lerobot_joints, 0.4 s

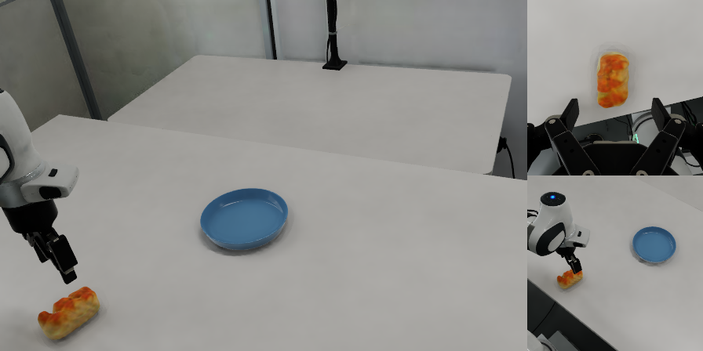R joints 8 -36 8 -154 4 118 24, 330 94 127, -1 0 -100, -21 -98 0, 88. Camera -13 -629 731, 68 49 -55, 51 -85 -12
{"j1.pos": 7.6, "j2.pos": -35.8, "j3.pos": 7.8, "j4.pos": -154.2, "j5.pos": 4.1, "j6.pos": 118.0, "j7.pos": 24.4, "grip.pos": 100}

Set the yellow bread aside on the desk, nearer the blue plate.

{"j1.pos": 8.4, "j2.pos": -36.7, "j3.pos": 9.1, "j4.pos": -159.2, "j5.pos": 5.7, "j6.pos": 122.9, "j7.pos": 26.4, "grip.pos": 100}
